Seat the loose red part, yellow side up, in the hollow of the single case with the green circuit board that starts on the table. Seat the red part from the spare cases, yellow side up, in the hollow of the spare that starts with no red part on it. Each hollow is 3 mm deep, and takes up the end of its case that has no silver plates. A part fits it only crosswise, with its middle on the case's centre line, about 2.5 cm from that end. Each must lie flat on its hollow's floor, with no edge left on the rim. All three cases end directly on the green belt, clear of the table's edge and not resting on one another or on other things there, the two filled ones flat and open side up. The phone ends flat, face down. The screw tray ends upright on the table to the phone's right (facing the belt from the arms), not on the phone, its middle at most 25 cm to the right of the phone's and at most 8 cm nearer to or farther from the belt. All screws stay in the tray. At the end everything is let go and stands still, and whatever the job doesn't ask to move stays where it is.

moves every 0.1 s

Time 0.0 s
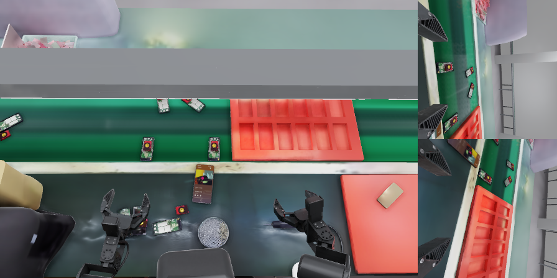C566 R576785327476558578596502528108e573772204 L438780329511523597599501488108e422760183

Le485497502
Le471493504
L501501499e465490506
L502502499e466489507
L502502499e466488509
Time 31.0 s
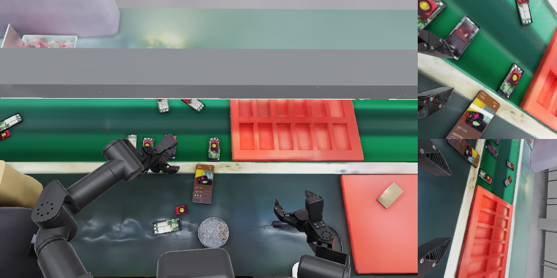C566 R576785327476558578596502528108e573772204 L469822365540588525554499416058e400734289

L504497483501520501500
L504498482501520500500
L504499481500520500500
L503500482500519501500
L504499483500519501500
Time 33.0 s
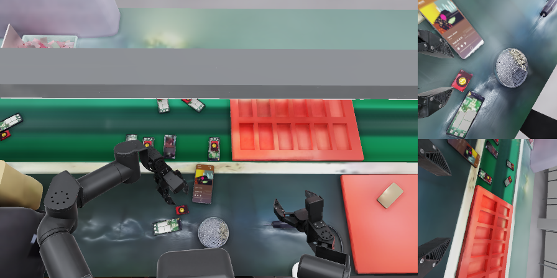C566 R576785327476558578596502528108e573772204 L477822329532588466426500432058e404729294

L504503483500520500500
L505504484500519500500
L503503490500511500500
L502504491500509500500
L501504490500511501500
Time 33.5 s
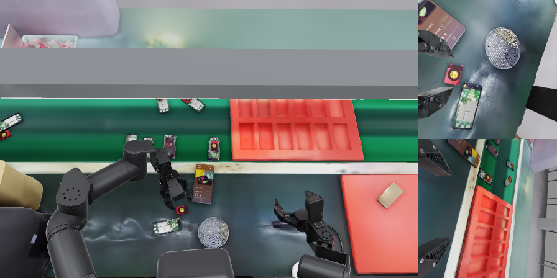C566 R576785327476558578596502528108e573772204 L479823322521588458410500457058e411731297

L503504489500511500500
L503504491500508500500
L501505493500506500500
L502506493500506500500
L501506494500506500500
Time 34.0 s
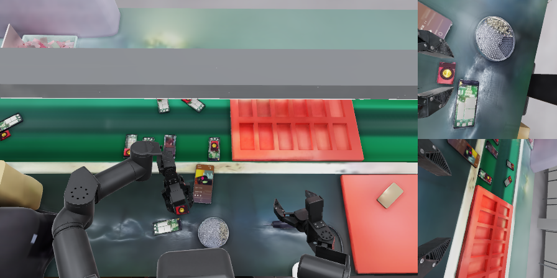C566 R576785327476558578596502528108e573772204 L479825318515589456405501469058e415732298

L502505494499505500500
L501503497
L500502498
hold
hold
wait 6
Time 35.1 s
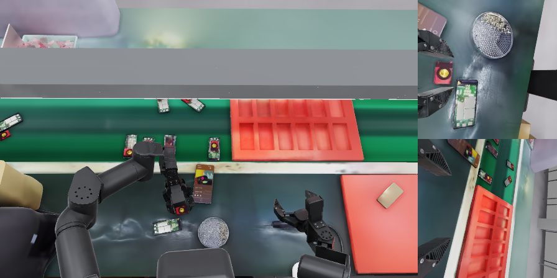C566 R576785327476558578596502528108e573772204 L480826317513588455404500472058e417733298

L499502501500503500506
L498505502500506500506
L498507503501504501505
L499508502
L499508501500501500500
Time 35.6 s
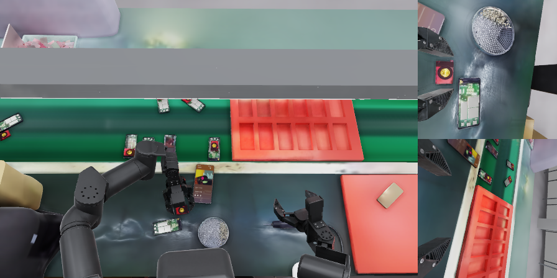C566 R576785327476558578596502528108e573772204 L479828318511588455403500478064e420734299

L500506501
L500503501
hold
hold
hold
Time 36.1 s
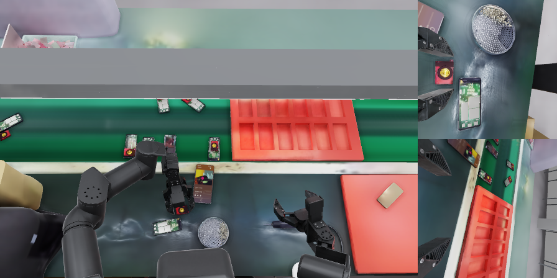C566 R576785327476558578596502528108e573772204 L479829318510588454402500478064e422735299

L500500501500500500469
L500500501500500500469
L500500500500500500476
L500500500500500500491
L500500500500500500491
L500500500500500500490
L499496499500496500490
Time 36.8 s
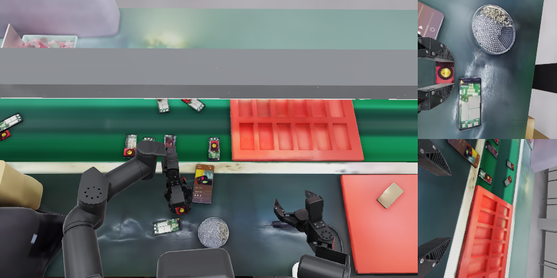C566 R576785327476558578596502528108e573772204 L479829318510588454402500479044e422735299

L499491498500491500490
L499489497501486500490
L500489496501483500490
L499491494500481499490
L499492495500481499490
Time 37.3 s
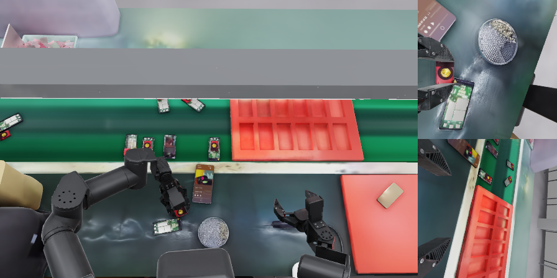C566 R576785327476558578596502528108e573772204 L478826316521588459411500454044e407731295

L498494494500481500490
L500494494500481500490
L499495494500481499490
L499495494500481499490
L498497493500481500490
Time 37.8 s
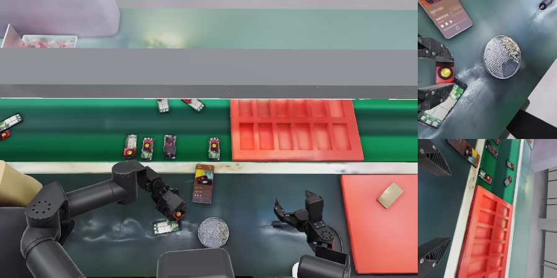C566 R576785327476558578596502528108e573772204 L477824313536589470436500423044e393729286

L500496492500481500490
L499497492500481500490
L499498492500481499490
L499498492500481499490
L499498492500481500490
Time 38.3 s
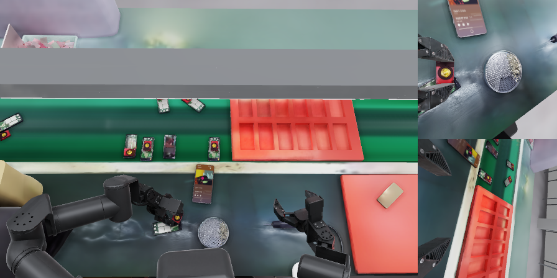C566 R576785327476558578596502528108e573772204 L476824310544589485467501406044e385729278

L499498493500482500490
L499499493499482500490e491509483
L498500493499481500490e492510482
L500500492500481499490
L499502492500481499490
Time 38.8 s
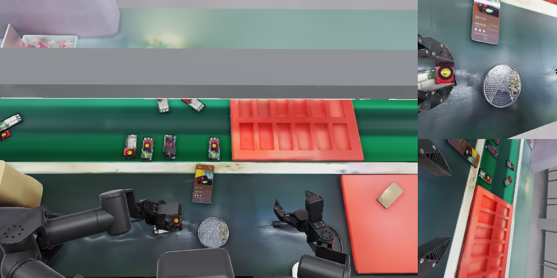C566 R576785327476558578596502528108e573772204 L475824307547588501501501400044e381732270

L499503492500481500490
L499502495499489500490
L500502496499494499490
L499504499500493500490
L499505498500494500490
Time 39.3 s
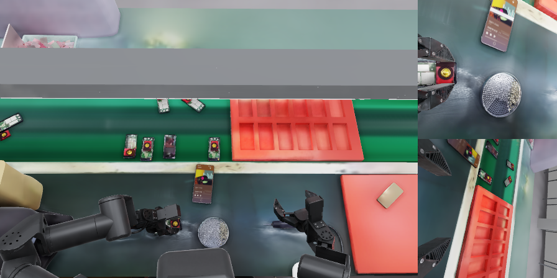C566 R576785327476558578596502528108e573772204 L474826305546589509519500402044e380735267

L501502499
hold
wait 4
L499500500
L499502500
L499503500
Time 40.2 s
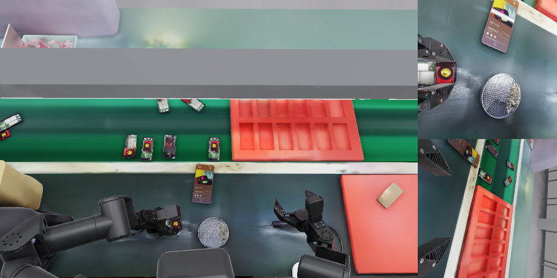C566 R576785327476558578596502528108e573772204 L474826305546588510521500402044e380736266

L499503499
L500502499
L500502499
L500502499
L501503498
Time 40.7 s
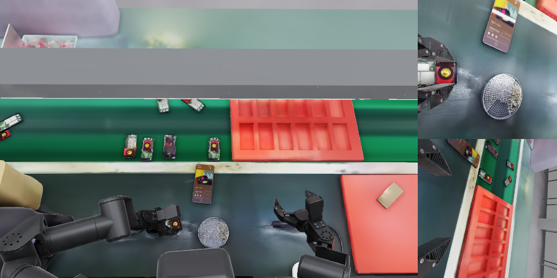C566 R576785327476558578596502528108e573772204 L474827305546588510521500402044e380736266

L500503499
L500503499
L500503499
L500503499
L500503499
L500503499
L500503499
L500503499
L500502499
L500502499
L500503499
L500503499
L500503499
L500502499
L500502499
L500500499
L500497499
L500497498
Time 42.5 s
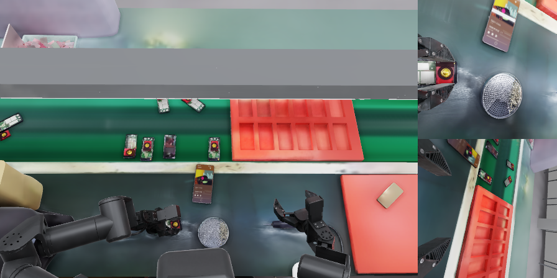C566 R576785327476558578596502528108e573772204 L474827305546588510521500402044e380736266

L500498499500501500490
L499500502
L499501502
L499501502
L499501501
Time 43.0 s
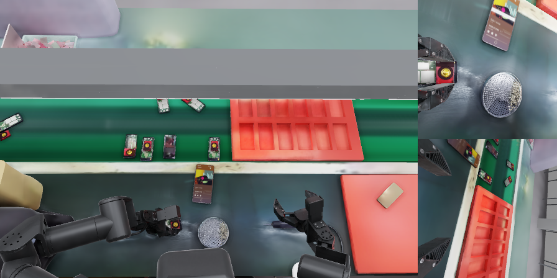C566 R576785327476558578596502528108e573772204 L474827305546588509520500402043e380736266

L500501501
L500502501
L499503501
L499503501
L499503500
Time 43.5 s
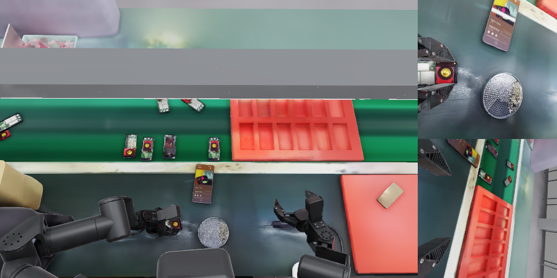C566 R576785327476558578596502528108e573772204 L474828305546588509520500402043e380736266

hold
hold
hold
L501500500500500500514
L501500500500500500515
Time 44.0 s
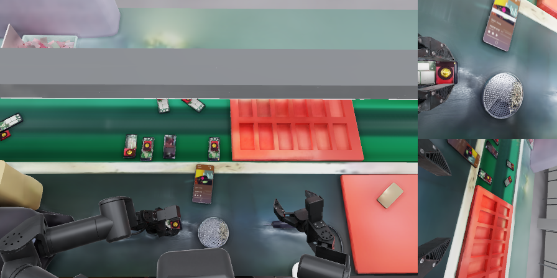C566 R576785327476558578596502528108e573772204 L474828305546588510520500402045e380736266

L493498498500500500512
L485496497500500500505
L480498497
L481500497
L483502497
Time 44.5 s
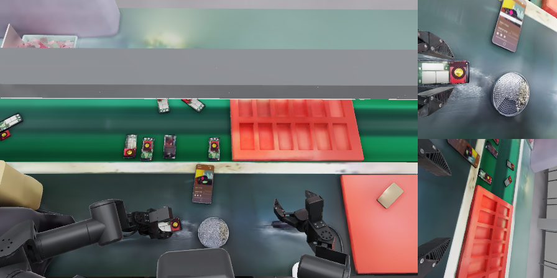C566 R576785327476558578596502528108e573772204 L468828304546588510520500402056e376732261

L487502497
L490501498
L492502498
L493504499
L493505498
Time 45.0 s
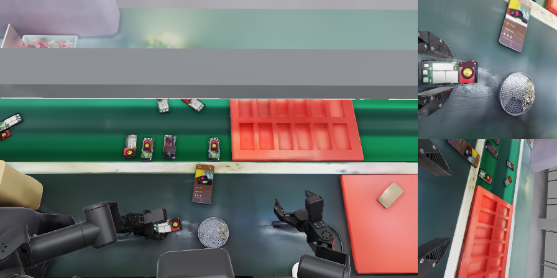C566 R576785327476558578596502528108e573772204 L463829303546588510520500402056e374730258

L492505499500499501500
L493505499
L496503499
L498501500
hold
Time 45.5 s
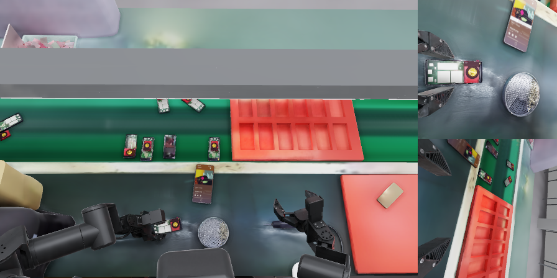C566 R576785327476558578596502528108e573772204 L461830302546588510521500402056e373730257

hold
L499500501500500500482
L499500501500500500482
L499500500500500500486
L499500500500500500489
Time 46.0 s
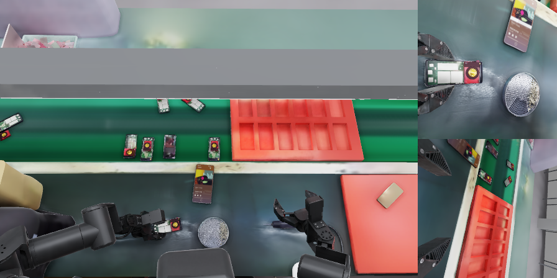C566 R576785327476558578596502528108e573772204 L461830302546588510521500402050e373730257

L499500500500500500489
L500500500500500500489
L501494505500498500490
L502488510500495500490
L506485522501491500490
L509485530501488500490
L510488535501486500490
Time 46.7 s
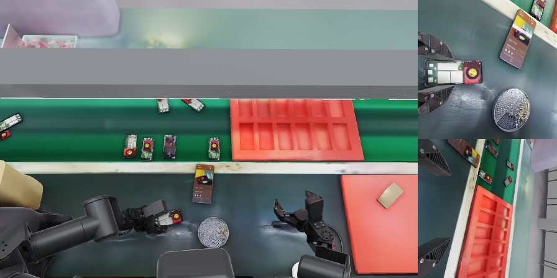C566 R576785327476558578596502528108e573772204 L463826310543589516535499406050e375731261

L509490537501485500490
L510493536501486499490
L510495535501486499490
L509497534500485500490
L509497534500485500490
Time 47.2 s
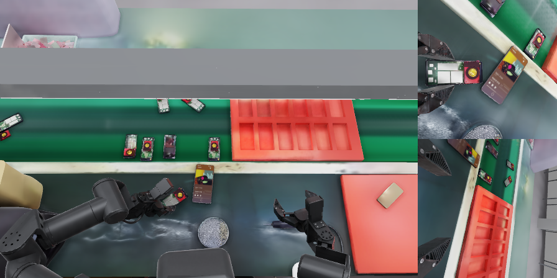C566 R576785327476558578596502528108e573772204 L467823327537589527559500419050e382737269

L509497534501485500490
L509498534500485500490
L510499533500485499490
L509500534500485499490e524518512
L509501533500485499490e525518512
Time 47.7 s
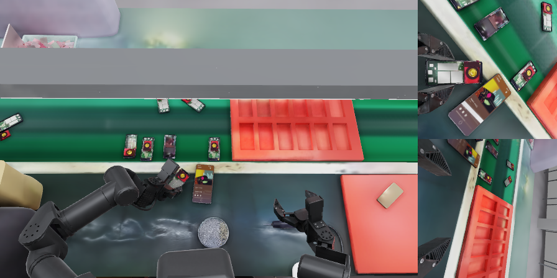C566 R576785327476558578596502528108e573772204 L471823343529588536577501436050e392744276

L510501533500484499490
L510501533500484500490
L510502533500485499490
L510502533500485499490
L509501534500485500490
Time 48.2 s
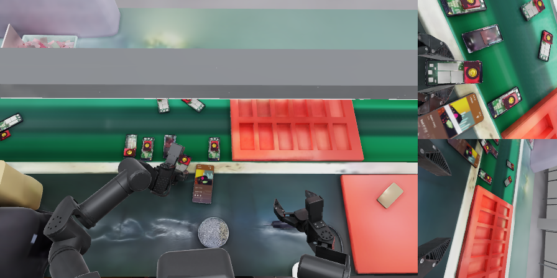C566 R576785327476558578596502528108e573772204 L476824361517589543593501462050e407750283

L511502534500485499490
L510503534500485499490
L508505533500485500490
L509504531500486500490
L506502520500491499490
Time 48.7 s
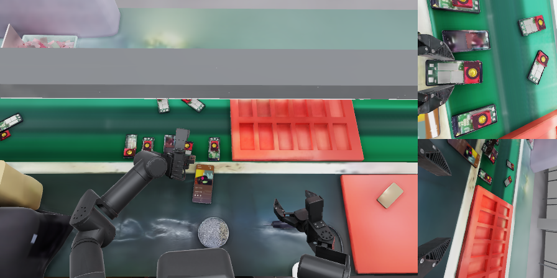C566 R576785327476558578596502528108e573772204 L480827375507589546599501485050e422751289

L504503516500493499490
L503505516500493500490
L506504515500494500490
L504503513501495500490
L502502510501496500490
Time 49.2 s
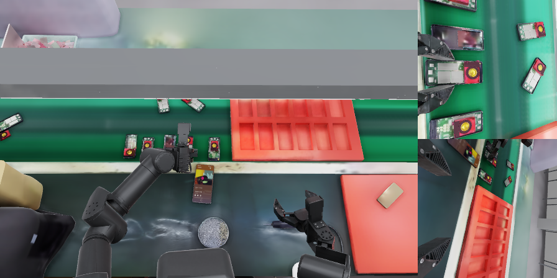C566 R576785327476558578596502528108e573772204 L481830382501588547600500496050e431750292

L503504506500497500490
L503504505
L502505504500498500490
L501505505
L502504504e504494504
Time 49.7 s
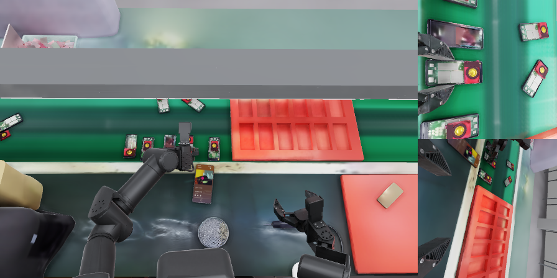C566 R576785327476558578596502528108e573772204 L482833384500589546600500500050e435750293

L502501503e501495504
hold
hold
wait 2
Re513494495
Re525487491
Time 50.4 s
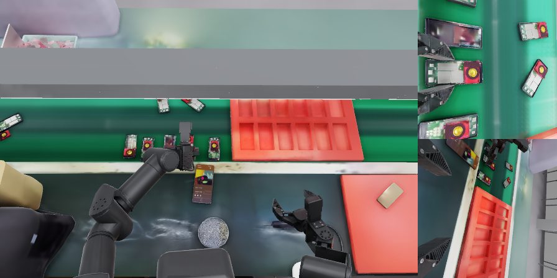C566 R575785327475557578596503528108e576770203 L482833385500588547600501500050e435748294

R505501499e531482489
R504501499e532479489
R506501499e534476489
R508501499e536473489
R508501499e537470490
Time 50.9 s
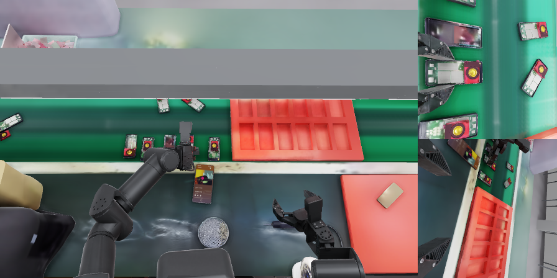C566 R575786327475557578596502529108e588762198 L482833385500588547600500500050e435748294

R505500499e537467491
R503500499e537465493
Re536463495
Re535462497
Re534461499
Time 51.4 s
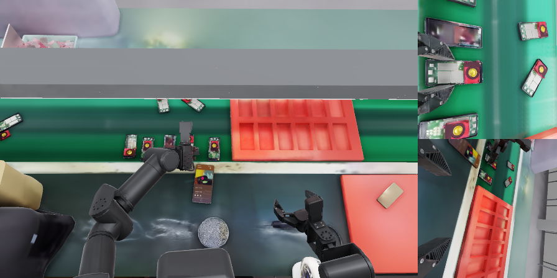C566 R576785327476557578596501529108e601749196 L482833385500588547600500500050e435748294

Re533459502
Re531459504
Re529458506
Re528457509
Re527457512
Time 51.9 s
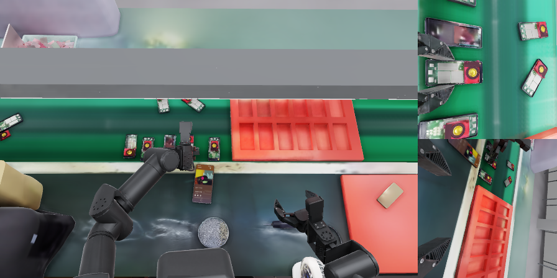C566 R576785327476558578596501528108e612734196 L482833385500588547600500500050e435748294

Re525457514
Re522459516
hold
R498500501
R498498503
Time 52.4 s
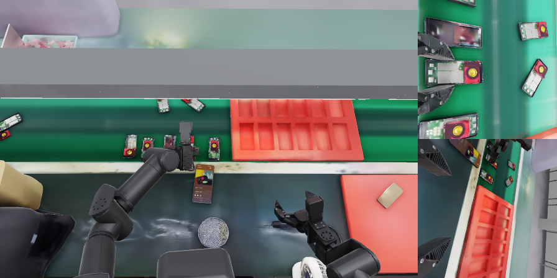C566 R576786327476558578596502528108e617724199 L482833385500588547600500500050e435748294

R499498503
hold
hold
hold
hold
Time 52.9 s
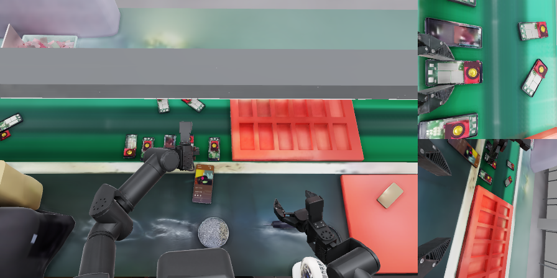C566 R576786327476558578596502528108e619722201 L482833385500588547600500500050e435748294

hold
hold
hold
L500500500500499500514
L500500500500499500509
L500500499500500500506
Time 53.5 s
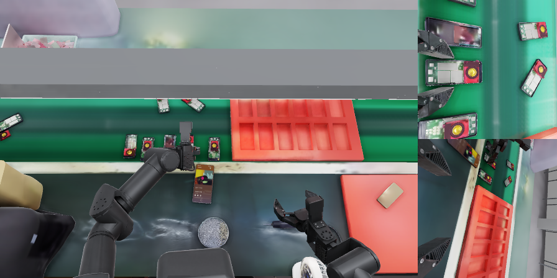C566 R576786327476558578596502528108e619722201 L483832385500588547600500500058e435748294

hold
hold
L499502499
L500492497
L502482495
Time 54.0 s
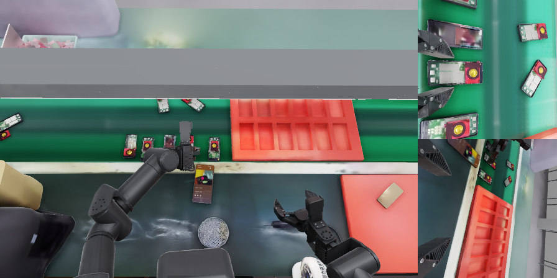C566 R576786327476558578596502528108e619722201 L482830384499589546600501501058e434749294

L509477489
L514479483
L518486476500502499500
L519490474500503499500
L519495473
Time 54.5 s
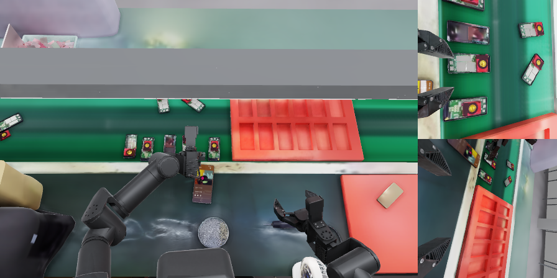C566 R576786327476558578596502528108e619722201 L489822374500588547600501499058e429753290

L520498473500502499500e494507493
L520502472e495507493
L516504474500503501500
L512504482
L509505486
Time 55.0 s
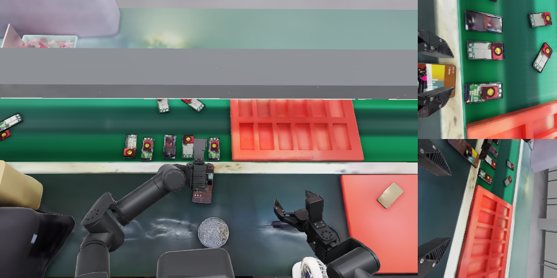C566 R576786327476558578596502528108e619722201 L496823363502589546600500496058e428756287

L508506488
L510507487
L508505489
L507503492500501500500e497498501
L505505494e496496503
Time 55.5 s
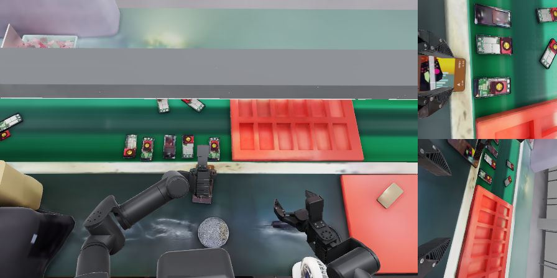C566 R576786327476558578596502528108e619722201 L500826358502589546600500496058e429758285

L502505497
L502505497
L503505497
L503505497
L502503498
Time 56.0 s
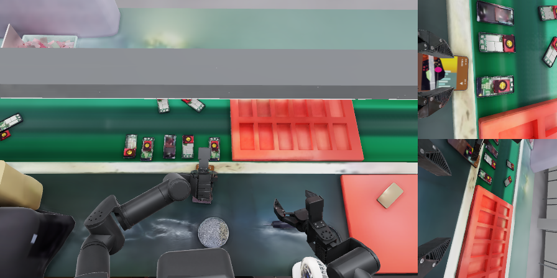C566 R576786327476558578596502528108e619722201 L501828357502589546600501495058e429758285

hold
hold
hold
L501501500501501500534
L501501500501501500534
L500501499500500500526
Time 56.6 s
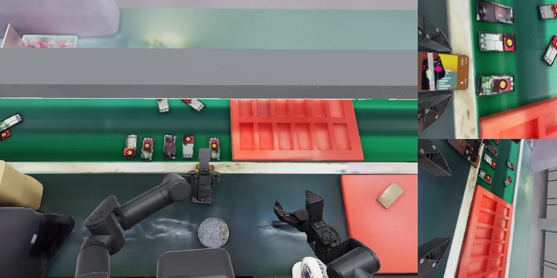C566 R576786327476558578596502528108e619722201 L501828357502588547600501495086e428758285

L500500500500500500510
hold
hold
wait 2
L499502498500501500500
L499504496500502500500
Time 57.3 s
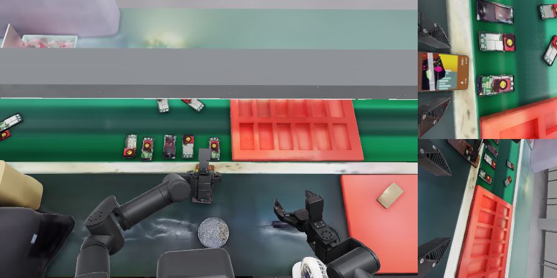C566 R576786327476558578596502528108e619722201 L501828356503588547600500494091e428758285

L499505494
L500507495500502500500
L500508497
L499508498
L499505499
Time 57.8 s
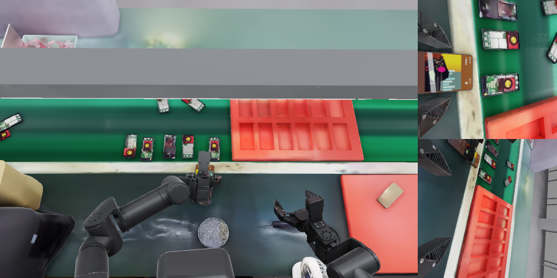C566 R576786327476558578596502528108e619722201 L501831355504588547600500492091e427759284

L500502500e499497503
Le499497503
hold
hold
hold
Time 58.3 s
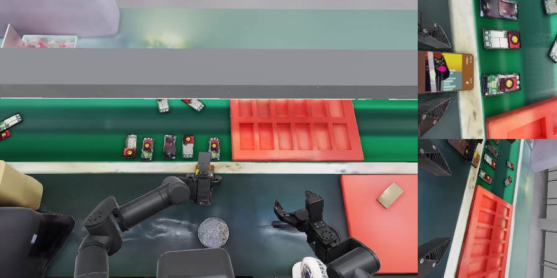C566 R576785327476558578596502528108e619722201 L501832355504588547600500492091e427758285

R496499499498499503500 L499500501500500500475
R493499498497499505500 L499500501500500500475
R489497498495498508500 L500489499500500499480
R485496497494497512500 L501479498500500497491
R486495499494496512500 L504467498501499492491
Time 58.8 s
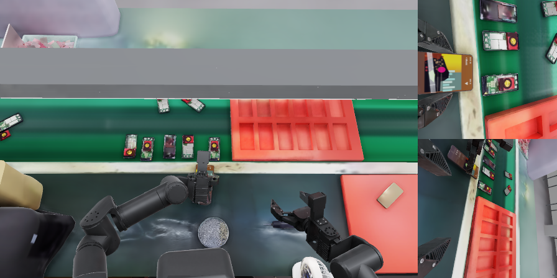C566 R570785325464559572593519530108e620721203 L501827354506588546600497492077e424758284

R487496499494497511500 L504462497502498488491
R491496500496498507500 L503470496502498489490
R489497499495497509500 L504473492501497486490
R484496497493497512500 L506471490501497482490
R484496498493497513500 L504470490502497481490
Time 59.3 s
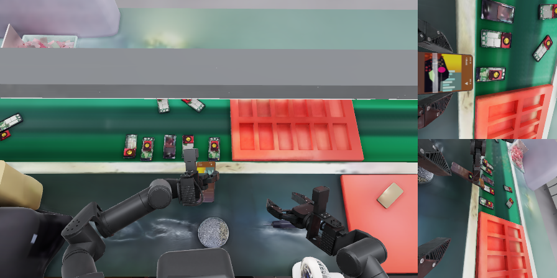C566 R564783324451559564587538531108e621721206 L502813351523584549597476496077e414758279

R483496498493496513500 L504473489502497481490
R483497497493496513500 L505475488502496481490
R482497496493496513500 L505477489502496481490
R482498496492496513500 L505478489502497481490
R482498496492496513500 L503479489502497481490
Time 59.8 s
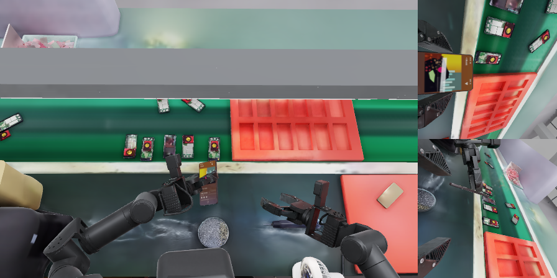C566 R554781323432551552570564530108e624719215 L505799346549568554581442500077e402761266

R482498496492496513500 L503480489501497481490
R482498496492496513500 L504481488501496481490
R482498496492496513500 L504481489502496481490
R482498496492496513500 L504483488501497482490
R482498496492497513500 L502484489501497482490
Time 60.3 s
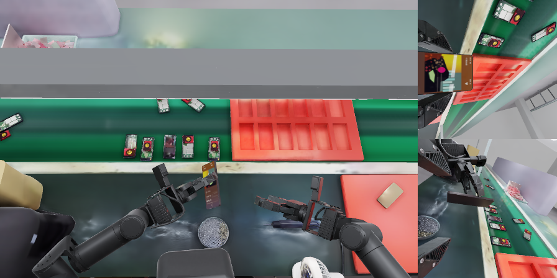C566 R544778321417538541550583524108e626716225 L507789341565547559558418502077e396763253

R481498496492497513500 L503483489502496481490
R481499496492496513500 L503484488501496481490
R481499496492496513500 L504485488501497481490
R481500496492496513500 L503484489501497481490
R480500495491496513500 L503486489501497482490
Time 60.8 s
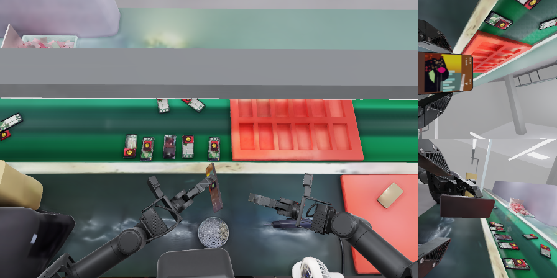C566 R534775320407520532526596515108e627711240 L509781336573521564527404501077e395765242

R479502494491496512500 L503486489501496482490
R480502494492496511500 L503486490501496482490
R487504494494497507500 L503492493500498488490
R490503495495497505500 L501496496500499493490
R489501497496498506500 L501494498501499495490
